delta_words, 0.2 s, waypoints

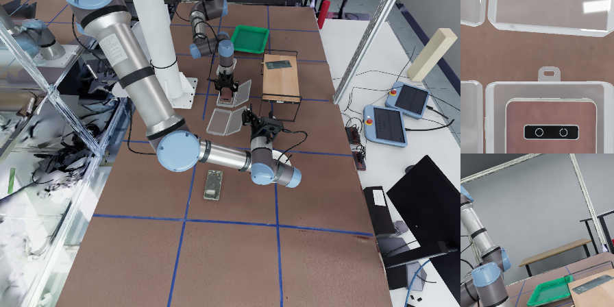R 128 681 681, 7 0 100, 94 34 -7, 88. L -14 966 1081, 0 100 0, -99 0 16, 68. Camera 991, 1 83 56, 100 -1 0

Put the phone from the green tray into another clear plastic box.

R right 0 close 1 L down 11 tipaway 0 open 13
